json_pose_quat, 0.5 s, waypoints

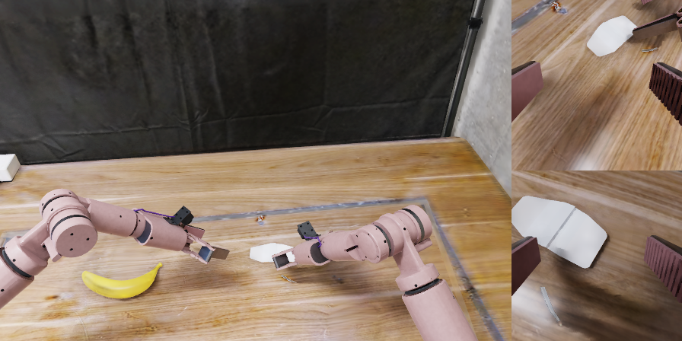R 563 -152 26, 60 23 -77, 36 -93 0, 81. L 547 19 92, 29 -65 -70, -81 -56 18, 81. Camera -18 -33 768, 76 -5 -65, -9 -100 -2
{"right": {"position": [0.563, -0.152, 0.026], "rotation": [0.064, -0.924, -0.172, -0.335], "gripper": 0.081}, "left": {"position": [0.547, 0.019, 0.092], "rotation": [0.248, 0.832, -0.399, 0.296], "gripper": 0.081}}

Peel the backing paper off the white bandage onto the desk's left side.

{"right": {"position": [0.564, -0.151, 0.028], "rotation": [0.064, -0.924, -0.173, -0.336]}, "left": {"position": [0.574, -0.070, 0.118], "rotation": [0.244, 0.755, -0.472, 0.385]}}
